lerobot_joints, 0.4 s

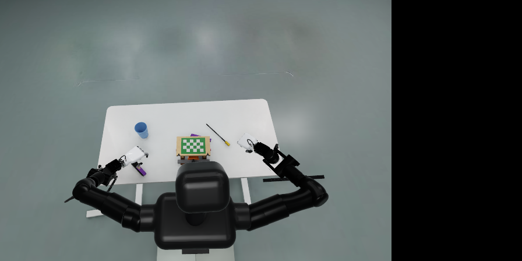R joints 88 -73 -14 104 -112 12 9, 389 -286 169, -10 14 -98, 81 59 0, 29, tips -45 122 184, -47 172 203, -49 123 148, -68 130 138, -88 137 128. L joints -56 58 22 -74 94 40 -25, 364 312 61, -5 -42 -91, 75 -61 24, 39, tips 36 106 189, 39 181 200, 43 125 148, 65 130 140, 85 134 133. Camera -90 -7 1309, 47 0 -88, -1 -100 0
{"right_j1.pos": 88.0, "right_j2.pos": -73.3, "right_j3.pos": -14.5, "right_j4.pos": 104.2, "right_j5.pos": -112.4, "right_j6.pos": 12.1, "right_j7.pos": 9.2, "right_grip.pos": 31, "right_thumb_x.pos": -44.7, "right_thumb_y.pos": 121.7, "right_thumb_z.pos": 184.0, "right_index_x.pos": -47.0, "right_index_y.pos": 172.3, "right_index_z.pos": 203.0, "right_middle_x.pos": -49.2, "right_middle_y.pos": 123.4, "right_middle_z.pos": 148.5, "right_ring_x.pos": -68.3, "right_ring_y.pos": 130.0, "right_ring_z.pos": 137.7, "right_little_x.pos": -87.5, "right_little_y.pos": 136.8, "right_little_z.pos": 127.8, "left_j1.pos": -56.0, "left_j2.pos": 58.4, "left_j3.pos": 21.7, "left_j4.pos": -73.7, "left_j5.pos": 93.6, "left_j6.pos": 39.6, "left_j7.pos": -24.9, "left_grip.pos": 41, "left_thumb_x.pos": 35.9, "left_thumb_y.pos": 106.0, "left_thumb_z.pos": 189.1, "left_index_x.pos": 38.6, "left_index_y.pos": 181.0, "left_index_z.pos": 200.4, "left_middle_x.pos": 43.3, "left_middle_y.pos": 125.0, "left_middle_z.pos": 147.7, "left_ring_x.pos": 64.6, "left_ring_y.pos": 130.2, "left_ring_z.pos": 140.5, "left_little_x.pos": 85.4, "left_little_y.pos": 134.2, "left_little_z.pos": 133.0}

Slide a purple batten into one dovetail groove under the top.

{"right_j1.pos": 88.0, "right_j2.pos": -73.3, "right_j3.pos": -14.5, "right_j4.pos": 104.2, "right_j5.pos": -112.4, "right_j6.pos": 12.1, "right_j7.pos": 9.2, "right_grip.pos": 38, "right_thumb_x.pos": -44.6, "right_thumb_y.pos": 122.6, "right_thumb_z.pos": 183.6, "right_index_x.pos": -47.1, "right_index_y.pos": 172.0, "right_index_z.pos": 203.0, "right_middle_x.pos": -49.2, "right_middle_y.pos": 123.4, "right_middle_z.pos": 148.5, "right_ring_x.pos": -68.3, "right_ring_y.pos": 130.0, "right_ring_z.pos": 137.7, "right_little_x.pos": -87.5, "right_little_y.pos": 136.8, "right_little_z.pos": 127.8, "left_j1.pos": -53.5, "left_j2.pos": 56.6, "left_j3.pos": 15.5, "left_j4.pos": -63.4, "left_j5.pos": 109.5, "left_j6.pos": 39.6, "left_j7.pos": -27.3, "left_grip.pos": 38, "left_thumb_x.pos": 35.9, "left_thumb_y.pos": 106.4, "left_thumb_z.pos": 189.2, "left_index_x.pos": 38.5, "left_index_y.pos": 181.8, "left_index_z.pos": 200.4, "left_middle_x.pos": 43.3, "left_middle_y.pos": 125.0, "left_middle_z.pos": 147.6, "left_ring_x.pos": 64.6, "left_ring_y.pos": 130.2, "left_ring_z.pos": 140.5, "left_little_x.pos": 85.4, "left_little_y.pos": 134.2, "left_little_z.pos": 133.0}
